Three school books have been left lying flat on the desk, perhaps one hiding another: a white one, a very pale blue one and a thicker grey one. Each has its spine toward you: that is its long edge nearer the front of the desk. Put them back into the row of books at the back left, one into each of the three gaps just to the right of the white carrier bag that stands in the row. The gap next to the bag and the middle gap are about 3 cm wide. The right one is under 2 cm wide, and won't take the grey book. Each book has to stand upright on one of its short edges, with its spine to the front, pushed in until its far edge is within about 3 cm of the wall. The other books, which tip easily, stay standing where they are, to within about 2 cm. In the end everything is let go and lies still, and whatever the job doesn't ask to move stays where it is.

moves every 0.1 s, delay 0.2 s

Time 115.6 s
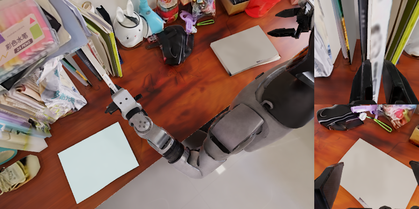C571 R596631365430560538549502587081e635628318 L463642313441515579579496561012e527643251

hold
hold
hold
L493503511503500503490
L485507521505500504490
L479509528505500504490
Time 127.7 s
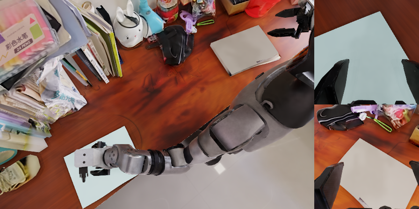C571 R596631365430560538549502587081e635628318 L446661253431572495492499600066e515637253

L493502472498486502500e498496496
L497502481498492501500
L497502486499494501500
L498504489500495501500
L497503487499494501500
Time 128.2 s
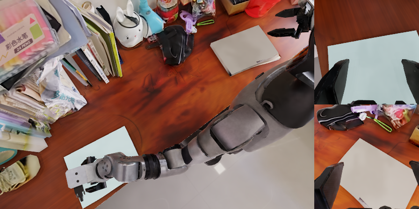C571 R596631365430560538549502587081e635628318 L443661240431569479471500596066e514635253

L498502488499494501500
L498501488498495500500
L499502489498495500500
L498502488498495500500
L499502490499496500500
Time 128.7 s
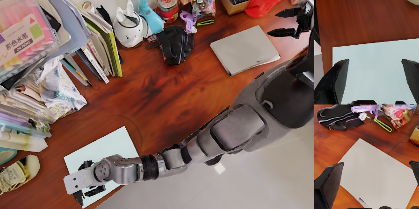C571 R596631365430560538549502587081e635628318 L441662237431568475464498593066e513635253

L500502492
L501501496
L501501497
L501501498
L501501498
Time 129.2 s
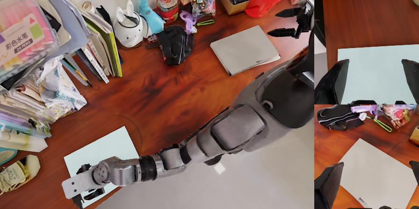C571 R596631365430560538549502587081e635628318 L441663234432568472460498591066e512634253

L501501498
hold
hold
hold
hold
L494500514495503499515
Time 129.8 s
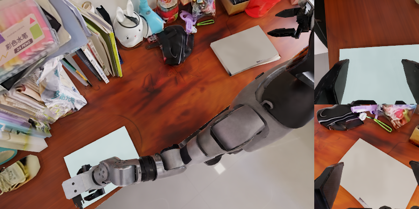C571 R596631365430560538549502587081e635628318 L441663234433568471459499591066e512634253

L488501527492506498515
L486501531491507498509
L486503532489508497500
L485504534488508497500
L486504532490508497500
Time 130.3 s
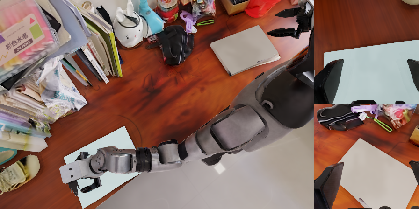C571 R596631365430560538549502587081e635628318 L437663242432567471466507594080e509633257

L488514527491507497500
L489524524491506498500
L492523520493505499500
L496518511496503500500
L499515505
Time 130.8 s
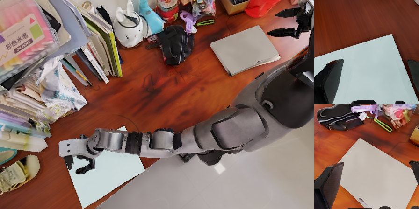C571 R596631365430560538549502587081e635628318 L432667254432566469476519595080e505631264

L501513504
L501511503
L505509501
L509509499500501497500
L516508499501501495500
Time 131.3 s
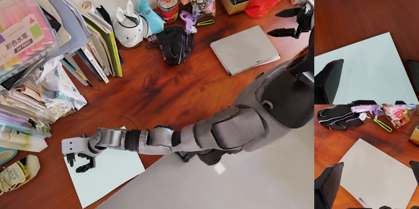C571 R596631365430560538549502587081e635628318 L430672254429563468477522595080e505630266

L522509500502500493500
L526508501503500492500
L529508501504500492500
L530508501504500492500
L530508500504500492500
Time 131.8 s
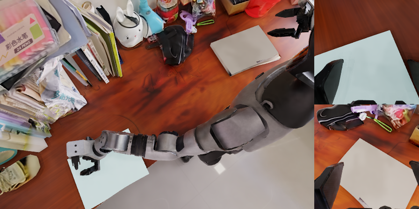C571 R596631365430560538549502587081e635628318 L435672252430564468478523595080e509635262

L530508500504500492500
L530508499503500492500
L528508499503500492500
L525507499503500493500
L519507499502500494500
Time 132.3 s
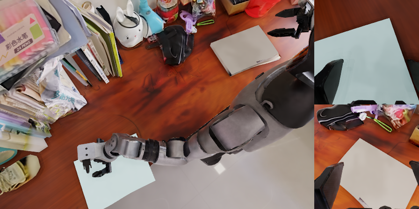C571 R596631365430560538549502587081e635628318 L445672251435570471479521596080e515639259

L514507500501500495500
L507495502501500496500
L503483505501500496500
L496478492505495498500
L490477478509490502500
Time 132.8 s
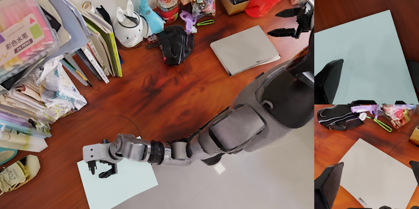C571 R596631365430560538549502587081e635628318 L450671251439574472481521596080e517640258

L494489479508490501500
L495498482509491501500
L494500483508492501500e495491489
L491498481509491502500e494489487
L494499489507494501500
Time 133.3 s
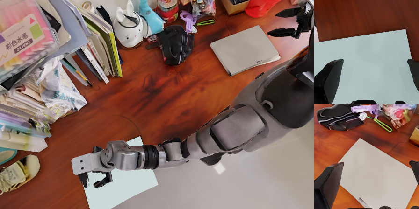C571 R596631365430560538549502587081e635628318 L447664243441575470469513594080e512637257

L496502492506495501500
L497502492505495501500
L496501490505495501500
L496501491505496501500
L496501493504496501500
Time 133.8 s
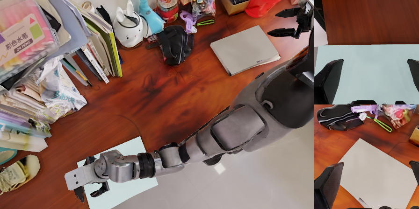C571 R596631365430560538549502587081e635628318 L445664237443576470460506592080e511633254

L497502493504496501500
L497501493504496501500
L496500493503497502500
L498500496502498501500
L499500498
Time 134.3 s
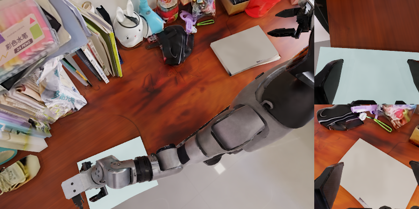C571 R596631365430560538549502587081e635628318 L444665234444577471456501590080e510631252

hold
hold
hold
hold
L489506491498503505486
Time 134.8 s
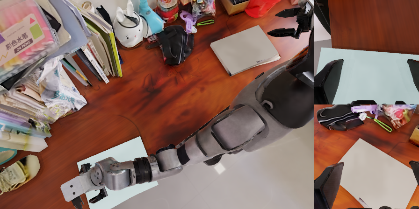C571 R596631365430560538549502587081e635628318 L444665233444577471455500589080e509631252

L480512482496506510486
L481512481495506510491
L488517490497504506500
L494521497
L498521498
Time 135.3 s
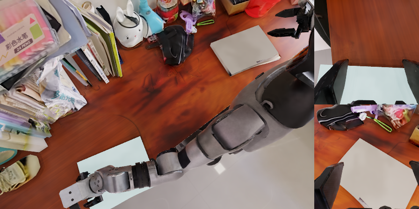C571 R596631365430560538549502587081e635628318 L439669228436571472459499591067e509629250

L499519499
L502515500
L506517501
L511516505501500495500
L515516507502500492500
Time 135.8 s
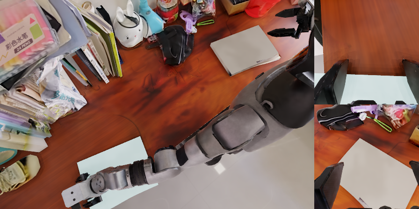C571 R596631365430560538549502587081e635628318 L436673227432568471459498591067e508628251

L523516513505501486500
L530514517508501482500
L534514521509501481500
L535514522508501482500
L535513523508500483500
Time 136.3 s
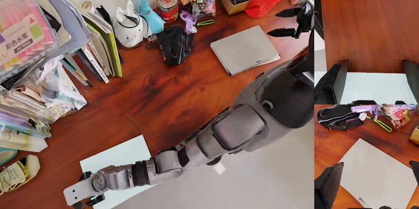C571 R596631365430560538549502587081e635628318 L439674228437572472459500591067e509630250

L536513523508499483500
L536513524507499486500
L536514525506500489500
L536514525504501492500
L536514526504501493500
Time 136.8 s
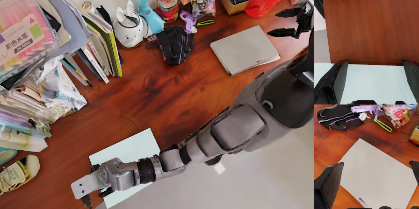C571 R596631365430560538549502587081e635628318 L450673236451583475455500589067e512634253

L536514526503501493500
L537514526503502493500e522518516
L537514526501503494500e526518514
L500500500500500500500
L500500500500500500500
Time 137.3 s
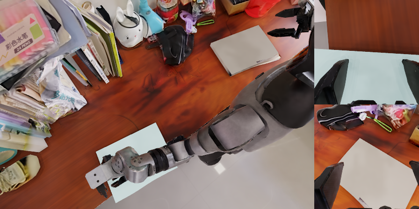C571 R596631365430560538549502587081e635628318 L459672242452584474450498587067e518641260

L493509495501501495500
L492506492500501496500
L499507502e498499502
L501504503
L502504503
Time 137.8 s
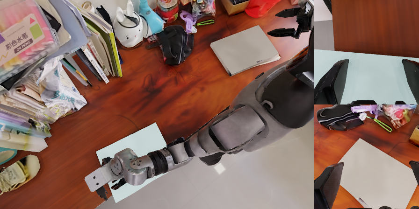C571 R596631365430560538549502587081e635628318 L459672240453584473449499586067e517641258

L503504503
L503504503
L502497503502509500506
L501490502504517500506
L501488502506523501500
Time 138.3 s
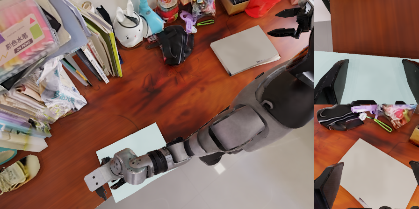C571 R596631365430560538549502587081e635628318 L459672240453584474450499587067e517640258

L498486502508523503500
L498489504509523503500
L497490506509524502500e511474456
L497492506509523502500e511469458
L496492506510523503500
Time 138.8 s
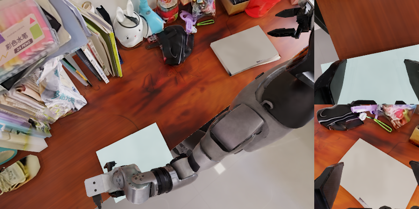C571 R596631365430560538549502587081e635628318 L460669239448585495479493598072e520635245

L496494508512522503500
L496493503510521503500
L497494499509521503500
L498494497509521503500
L498497496509521502500
